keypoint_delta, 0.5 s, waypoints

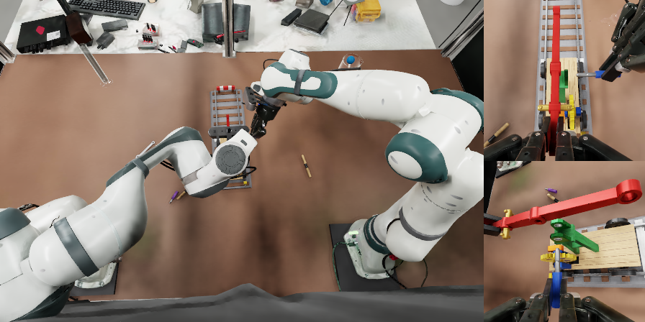R 50 917 503, -39 81 -44, -8 45 89, 11. L -29 879 411, -3 90 44, 100 0 7, 10. Camera 1117, 1 91 41, 100 -2 0

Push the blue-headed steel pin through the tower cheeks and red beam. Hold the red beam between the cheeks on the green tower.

R500500500499505510501495490 L507508502488499502508499503
